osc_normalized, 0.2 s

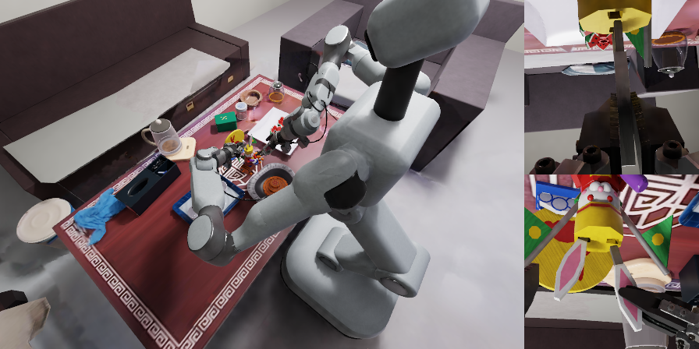R 405 5 230, 62 17 -76, -26 97 0, 99. L 491 29 214, 13 -90 -41, 99 14 1, 7. Camera -49 535 1035, 36 -43 -83, -76 -65 0

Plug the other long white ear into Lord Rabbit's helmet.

[0.000, 0.000, 0.000, 0.000, 0.000, 0.000, -1.00, 0.000, -0.007, -0.013, 0.000, 0.000, 0.000, 1.00]
